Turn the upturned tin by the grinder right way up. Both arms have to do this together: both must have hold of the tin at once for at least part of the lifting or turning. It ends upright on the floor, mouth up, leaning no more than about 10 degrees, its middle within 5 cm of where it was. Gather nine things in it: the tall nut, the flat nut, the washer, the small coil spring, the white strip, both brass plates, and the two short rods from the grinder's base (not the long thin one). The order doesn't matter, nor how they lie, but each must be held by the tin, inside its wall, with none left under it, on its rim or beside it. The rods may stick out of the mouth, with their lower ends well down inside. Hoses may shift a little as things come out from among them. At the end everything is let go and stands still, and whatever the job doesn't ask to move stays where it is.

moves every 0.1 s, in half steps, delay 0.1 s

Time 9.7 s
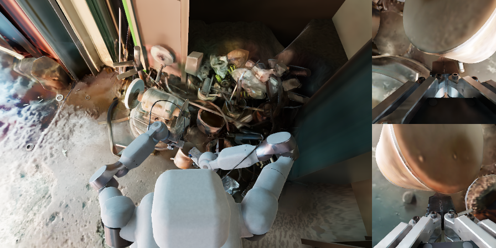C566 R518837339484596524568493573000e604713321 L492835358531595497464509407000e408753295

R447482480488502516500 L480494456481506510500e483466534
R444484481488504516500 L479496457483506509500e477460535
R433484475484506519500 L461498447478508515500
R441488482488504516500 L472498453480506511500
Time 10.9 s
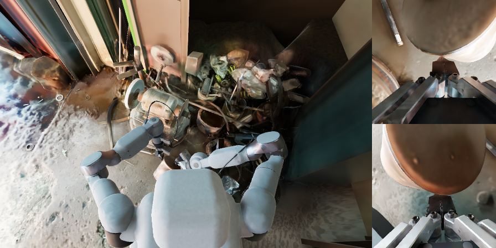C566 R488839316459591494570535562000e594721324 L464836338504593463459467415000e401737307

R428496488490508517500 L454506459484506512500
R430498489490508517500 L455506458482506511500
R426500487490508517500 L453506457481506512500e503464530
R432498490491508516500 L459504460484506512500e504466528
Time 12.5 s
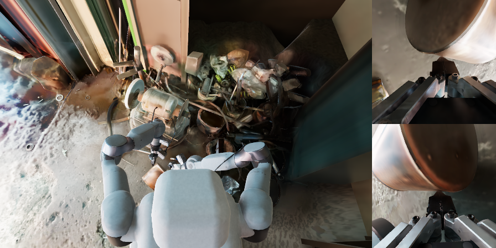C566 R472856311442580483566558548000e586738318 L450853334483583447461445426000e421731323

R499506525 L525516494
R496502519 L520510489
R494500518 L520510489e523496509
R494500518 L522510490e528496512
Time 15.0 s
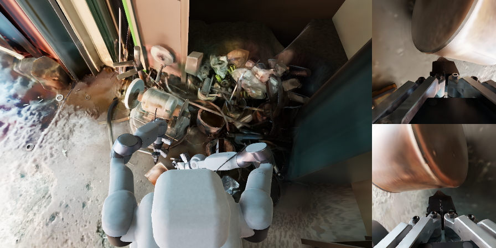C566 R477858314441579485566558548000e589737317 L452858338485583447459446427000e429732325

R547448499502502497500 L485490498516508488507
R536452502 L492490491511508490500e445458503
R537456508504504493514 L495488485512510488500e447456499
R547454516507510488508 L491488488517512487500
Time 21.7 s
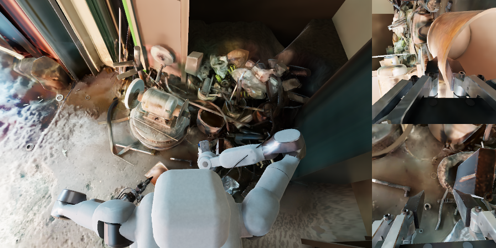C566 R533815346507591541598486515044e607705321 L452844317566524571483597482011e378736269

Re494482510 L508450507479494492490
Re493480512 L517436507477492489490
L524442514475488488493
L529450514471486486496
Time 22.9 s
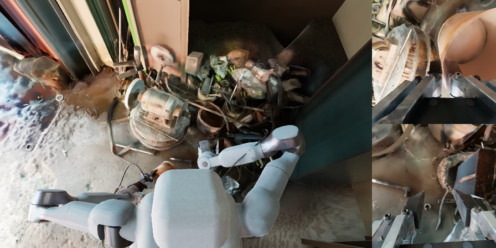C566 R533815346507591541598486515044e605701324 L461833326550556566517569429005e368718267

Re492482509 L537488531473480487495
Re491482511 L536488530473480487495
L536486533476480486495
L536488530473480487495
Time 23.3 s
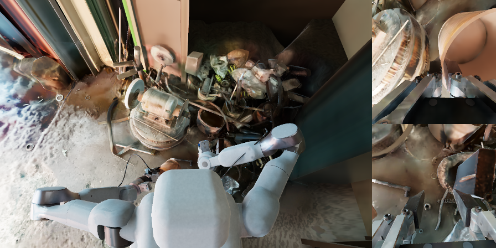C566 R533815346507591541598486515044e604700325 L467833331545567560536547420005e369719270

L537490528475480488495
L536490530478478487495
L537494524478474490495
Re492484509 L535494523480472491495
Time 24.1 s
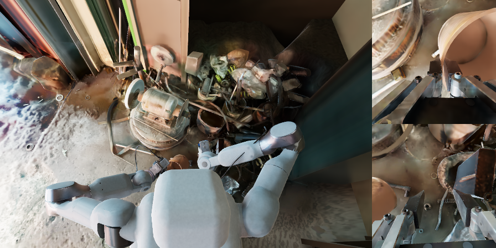C566 R533815346507591541598486515044e603698326 L476835338533581549569514429005e375729274

L533498519479470492495
L530500520479470492495
L534500522480470491495
Re492486507 L531502523481470493495
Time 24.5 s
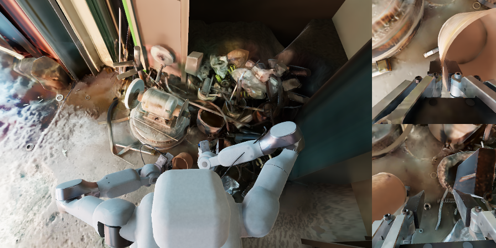C566 R533815345507591541598486515044e603698326 L482836341528587541584499445005e381737277

Re491484508 L530502520481470493495e536528530
L530502520480470491495e534520534
L527500525482472492495
L529500526481470493495
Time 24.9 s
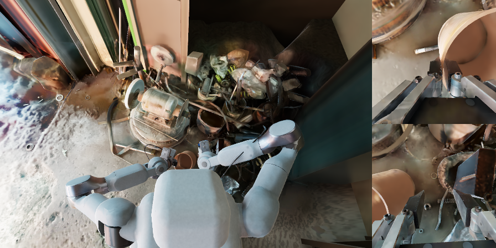C566 R533815346507591541598486515044e601696327 L487837343524592532593488466005e388743282

R488506500 L532500525479470492495
R479512500 L532500525480470491495e537518531
R469520501 L525500524481470493495e535512532
R465524500 L523500525482472494495
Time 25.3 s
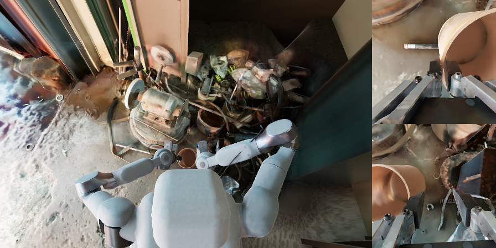C566 R530817346507591541598486515044e598698329 L492839346523595522597479490005e396748286

R468522500 L525500521485476494495
R472518500 L518500520487480495495
R487524506 L512498512495490497495
R497532512 L506496510
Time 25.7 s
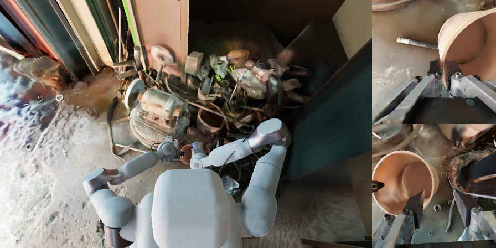C566 R524821345507591541598486515044e592702332 L496840349523596515597476508005e401751289

R506534517 L504496505
R505532512 L505496503
R503526511 L505496503
R502522508 L505496503e498492511
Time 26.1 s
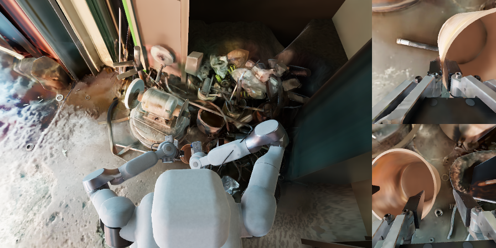C566 R524827348507591541598486514044e591705332 L496840349523596515597476508005e402751290

R502518508 L505496503e497492512
R503516506
R501516505
R501516505
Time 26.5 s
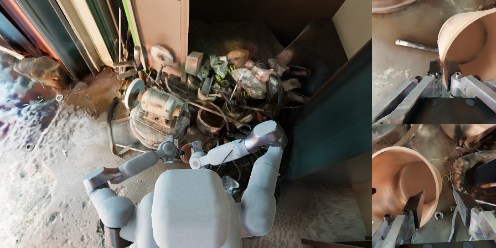C566 R525830350507591541598486514044e590707332 L497839350523596515597475508005e402750291

R502516504
R502510501500500500460
R500504500500500500460
R498502499500498500468
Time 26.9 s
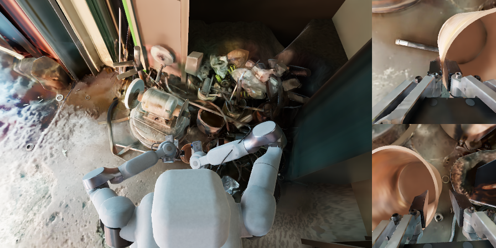C566 R525832350507591541598486514023e590708331 L497839350524596515597475508005e401750291

R502502501500500500487
R502502501498500499490
R502500501498500499490
R502500501500500500490
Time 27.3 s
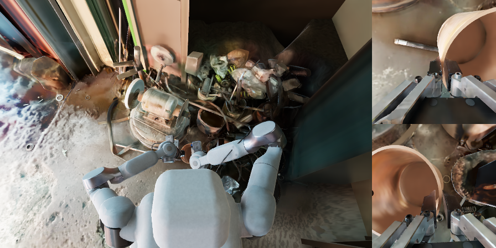C566 R525832350507591540598486515011e590708331 L497839349524596515596475508005e402750291

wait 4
R503498499498506503490 L498494503497504505495
R504496498495510509490 L496488507493510508495
R504492498490518513490 L497480517490520513495
R504490498487526518490 L497474521489526519495
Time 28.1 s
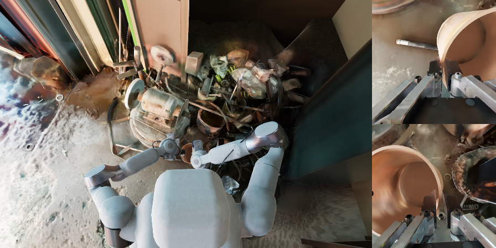C566 R525832350505593537599491510011e593707330 L497837350521597510598479503006e404749295

R503488499486528520490 L496470528487526522495e539454588
R500488496486528520490 L498470524487526522495e541442593
R497490498490524517490 L495474525491524520495
R498492496491520516491e534512473 L495482520493520517495
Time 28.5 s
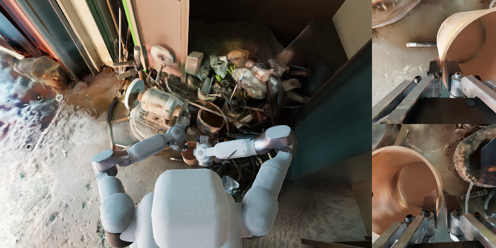C566 R525829349498596528599505491011e601707325 L497831354507600498599492486006e411742310

R498498496495510509491e520512482 L497492510495510509525e517470535
L495500504499504502525e501478519
R493500496499498502492 L490504501501500503520
R495498497 L498504496499500502506
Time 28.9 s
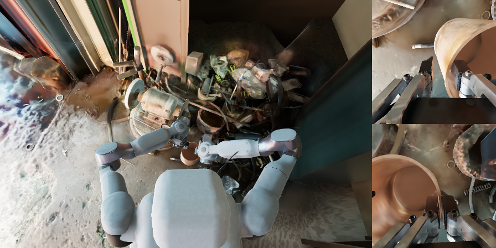C566 R525829349495597525598509484005e605708322 L497829356502600496598497480026e415737317

R494498499 L502502497
R494498499
R494498499
R496500500 L500474496
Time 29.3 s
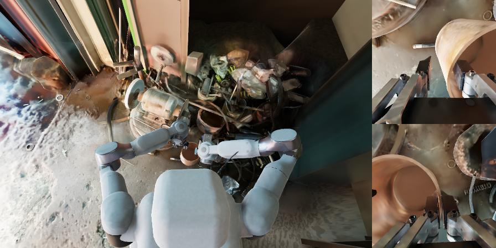C566 R525829348495597525598509484005e605708322 L496829356502600495598497480029e415736317

L499446497
L489430503e471444522
L480430502e459432522
L476446502
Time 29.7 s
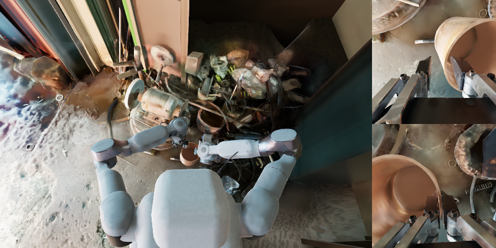C566 R525829348495597525598510485005e605708322 L494819355502600495598497480029e411730319

R509506512499508497496 L465460496503506499500
R519512523499516495496 L447464492504510498500e442444492
R519510523499514495496 L453472493504508498500e450438499
R525516533500516493496 L450480494505518499500
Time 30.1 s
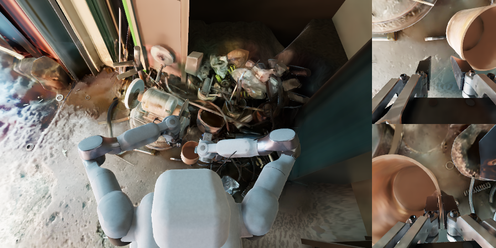C566 R526830351498597524597508479005e604709323 L486811355502600497597497477029e402720319

R533524547498524492496 L440490488506528497500
R527520537500518493496 L454494492505518499500
R522520545500512496496e492524498 L459494490504520500500e476400509
R518526552498512496496e486532496 L456496488506530497500e479368513
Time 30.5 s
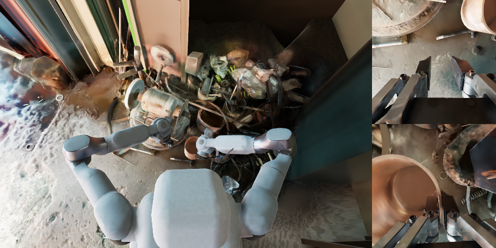C566 R530834358505597523595503468005e601711324 L477809354504600500592496462029e392708316

R520522549500512496496 L443496499508522502500
R514522552499506497496 L447498492507522500500
R508528553 L451500488508528498500
R509520552 L450498490504522500500e484440484
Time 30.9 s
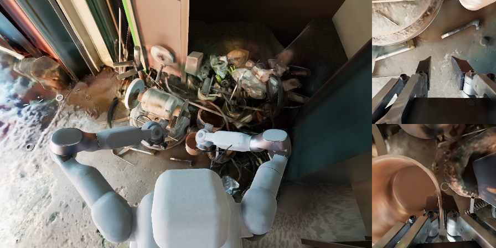C566 R532839369507597522593502464005e597716324 L465809354507600507582498443029e388688316

R510520538e489526496 L461498487504520498500e485452482
R505520531e490528494 L459498495508522498500
R505520524 L462500490505518499500
R505512519 L478498490501512498500e496470491
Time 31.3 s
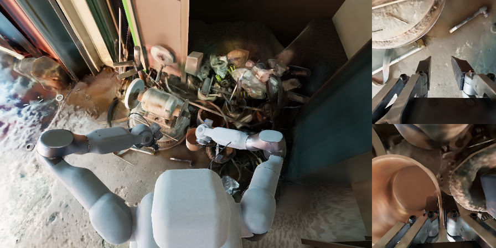C566 R533843375507597522593501463005e595720325 L458808353509599510574500432029e384681312

R505510512 L483498493501510498500e506460501
R503512506 L482498499504510500500
R503512506 L482500494502508501500
R503510506 L487500495501508498500e508468502
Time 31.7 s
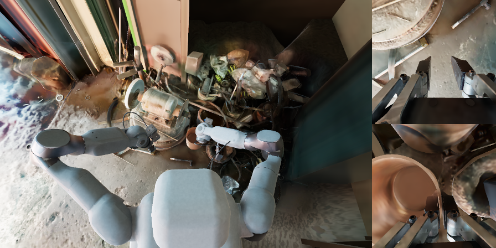C566 R533845378507597522593501463005e593721325 L454808351510599511568501427029e384675310

R504508505 L489500496501506498500e515460506
R502510504 L490500497
R502514504
R503510502e497514494 L504498498e525470517
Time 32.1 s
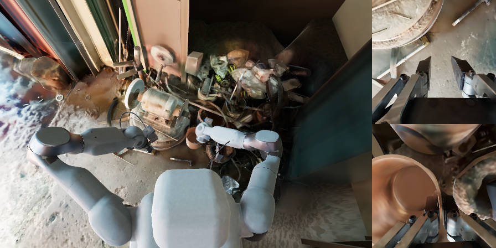C566 R533847379507597522593502463005e592722325 L452808351511599511566501425029e385670311

R504508500501500498522e501512494 L504498498e525470517
R506506494500502500522
R506504497498502499517
R505502499498502499505
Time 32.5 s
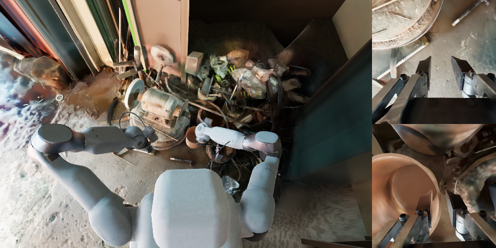C566 R533847379507597523593502463023e592724324 L452808351511599511566501425029e387668312

R505502499
hold
hold
hold
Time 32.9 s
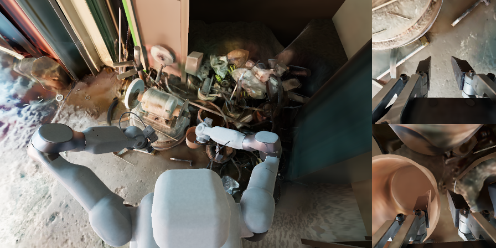C566 R533848379508597522593501462025e592724324 L453808351511599511566501425029e387667312

hold
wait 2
R499478490503500499500
R498454483
R495434469507504495500
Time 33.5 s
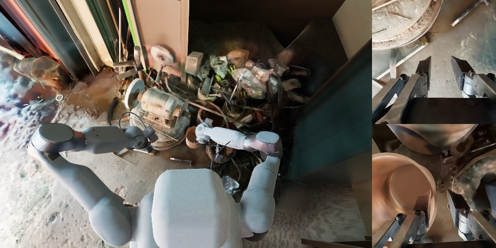C566 R534845377509597522592501462025e593723324 L453808351511599511566501425029e388667312

R496426456513508494500
R490452434516510493513e521504484
R495480425518512489513e506522485
R489498440510506494509
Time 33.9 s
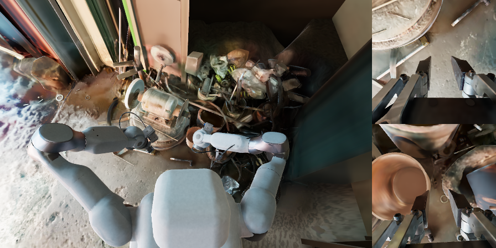C566 R535834369517593532589499454032e597721323 L453808351511599511566501425029e388667313

R489526455510506494500
R497546466517512491500
R496550456509508492500
R500554477509508492500
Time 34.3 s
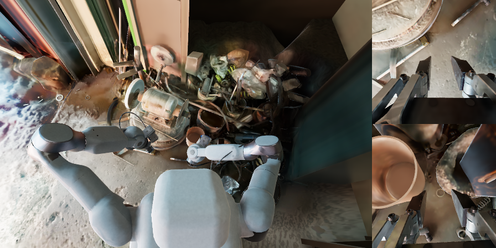C566 R534840360524589539585499448038e593728321 L453808351511599511566501425029e388667313

R501564498514510492500
R501576491512510491500e454574468
R505572499512510491500e460576458
R506564497508512493500
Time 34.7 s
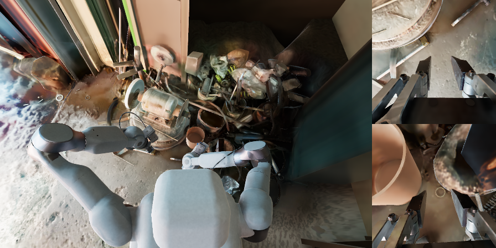C566 R533852359532583546582500443038e584738319 L453808351511599511566501425029e388667313

R507550504507510495500
R504540509507506495500
R503524506505504496500e489540463
R502520504e497540457
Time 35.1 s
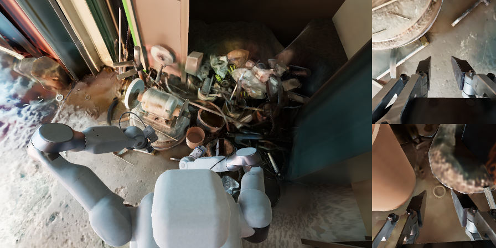C566 R534861360538579548579500439038e577747314 L453808351511599511566501425029e388667313

R506524497501504498500
R507520504504504498500
R499516506
R500514504503502499500e494528466
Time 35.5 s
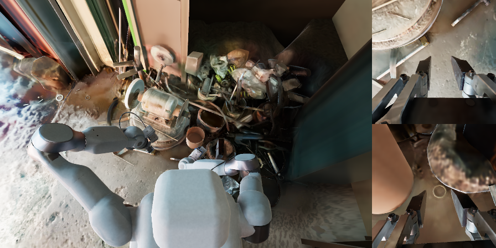C566 R534865360540578548578500437038e575753308 L453808351511599511566501425029e388667313

R502514504503502499500e494532459
R501520494501504498500
R500512500
R498504503e497512485
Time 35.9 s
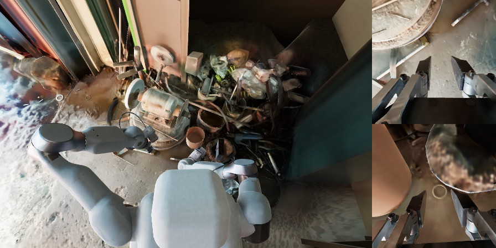C566 R535868361541577549577500436038e574757303 L453808351511599511566501425029e388667313

Re504508486
R502502497
hold
hold
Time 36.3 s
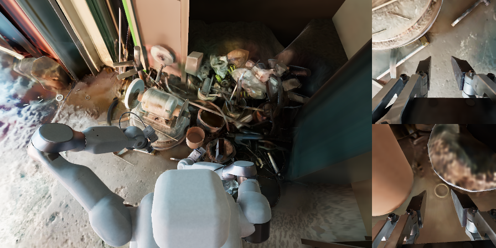C566 R534869361541576550577500436038e573758301 L453808351511599511566501425029e388667313

hold
hold
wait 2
R502508504
R504514505
